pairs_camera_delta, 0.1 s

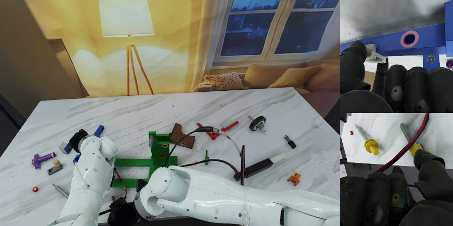R -167 324 603, -25 43 87, 82 -38 42, 28, tips 13 -125 204, 25 -150 200, -1 -111 118, 8 -116 107, 22 -114 97. L -365 128 844, 12 8 99, -99 -11 13, 27, tips -14 138 198, -4 163 190, -10 125 107, -2 127 93, 8 125 80. Camera 704, -2 -72 -70

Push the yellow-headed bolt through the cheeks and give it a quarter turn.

R: rotation rx=+0.0 ry=-0.1 rz=+0.0 | L: position x=-1 y=-8 z=-9 rotation rx=-0.2 ry=+0.0 rz=+0.0 grip=-27 thumb thumb_x=-1 thumb_y=+0 thumb_z=+0
